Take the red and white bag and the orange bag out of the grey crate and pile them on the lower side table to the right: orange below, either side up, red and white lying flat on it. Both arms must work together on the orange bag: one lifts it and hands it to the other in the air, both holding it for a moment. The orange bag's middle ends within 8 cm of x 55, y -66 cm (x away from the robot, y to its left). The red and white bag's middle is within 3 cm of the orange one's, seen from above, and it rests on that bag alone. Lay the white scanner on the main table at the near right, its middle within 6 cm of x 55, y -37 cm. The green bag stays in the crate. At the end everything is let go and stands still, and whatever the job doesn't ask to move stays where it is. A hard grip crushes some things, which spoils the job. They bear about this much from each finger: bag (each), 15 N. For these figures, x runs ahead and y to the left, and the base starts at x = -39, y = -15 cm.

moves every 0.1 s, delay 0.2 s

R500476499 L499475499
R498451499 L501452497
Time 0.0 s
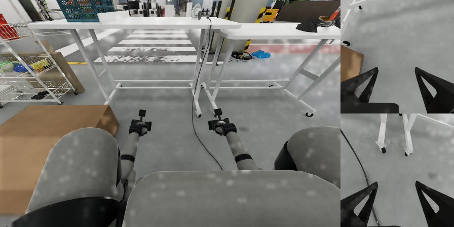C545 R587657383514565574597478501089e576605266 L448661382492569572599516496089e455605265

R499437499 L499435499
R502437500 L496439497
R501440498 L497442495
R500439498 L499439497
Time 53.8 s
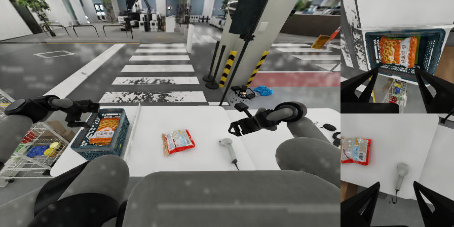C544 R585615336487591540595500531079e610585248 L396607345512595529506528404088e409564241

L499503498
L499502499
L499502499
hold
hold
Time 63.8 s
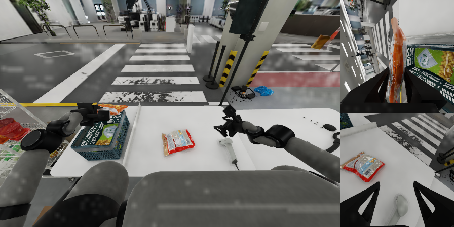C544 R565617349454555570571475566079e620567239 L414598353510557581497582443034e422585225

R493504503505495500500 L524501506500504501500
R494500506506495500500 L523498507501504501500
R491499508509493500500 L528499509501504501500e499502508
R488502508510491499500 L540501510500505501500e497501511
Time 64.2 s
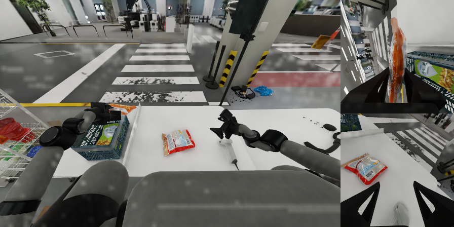C544 R561619350447548570566471570079e622563244 L424599356513558580494581442034e421585227

R494497508508494499500 L524498506501503501500
R494489513510495500500 L521498506501503501500
R490492512511493501500 L529501508500504501500
R486501508510492503500 L541501509500506501500
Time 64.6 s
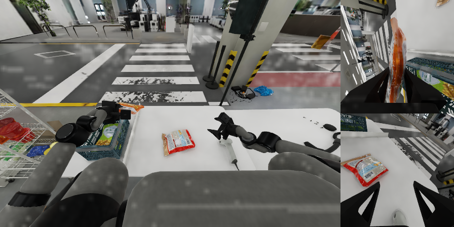C544 R559619353442542570559462572079e621563248 L433600358516559579491581442034e420584230

R491500505506496503500 L524497506501504502500
R491496507507496502500 L522496507502503502500
R488496508510492501500 L529499508501504501500
R486501508510491502500 L541500508501506501500
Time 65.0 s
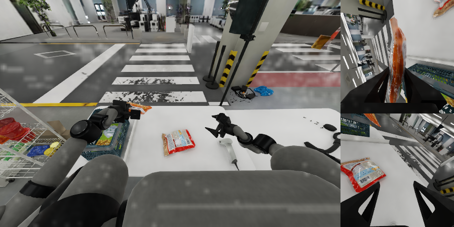C544 R555619354435534568554456572079e617573246 L444601361519560578487580441034e417582234

R492500506506495501500 L522496507502503501500
R490499505506495501500 L522495507502503501500
R487497507510492501500 L529499507501504501500
R485501508510491502500 L539501506500506501500
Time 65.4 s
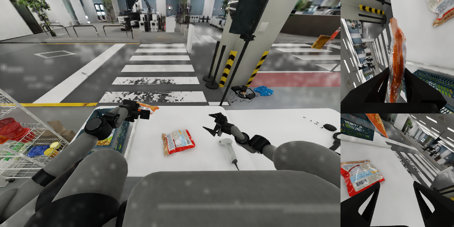C544 R552620357429526565547449572079e613580247 L456603363523560576484580442034e415579241

R485501508510491502500 L536496507502504502500
R485500508511491502500 L536495507502503502500
R485498509511492502500 L537496505
R484499508510492502500 L537497505500502499500
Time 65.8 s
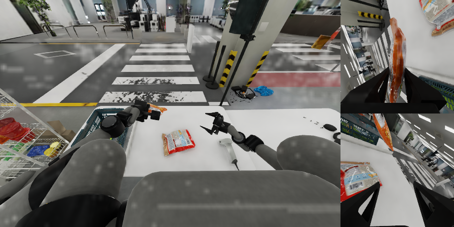C544 R547621360420515558539439569079e606588253 L474606364526562574477578442034e416578250

R483499507510491502500 L536499504500502499500
R485499508510491501500 L531500504500502500500
R488499506507494501500 L521499503e507503514
R489498504505495501500 L516499504e505500513
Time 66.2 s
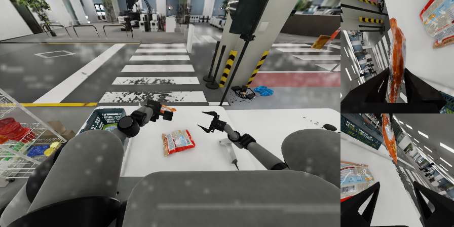C544 R543621362414507551533431565079e600592258 L487608365529563572475577442034e420582255

R489500502505495501500 L516499504500501501500
R490502503505495500500 L517500502
R490500502504496500500 L514499502
R492499502504497500500 L512500502
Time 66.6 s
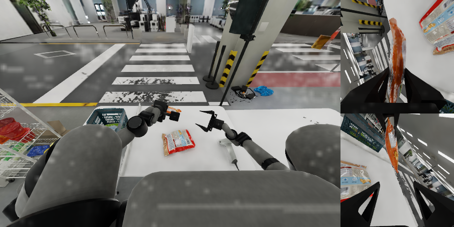C544 R541622364412503547531427562079e596594264 L493608365530564571474577442034e423583259

R493500501503497500500 L509501502e502498508
R493502501502497501500 L508499502500501500500e500495509
R493500501502497500500 L507498502
R493500501503497500500 L507499502
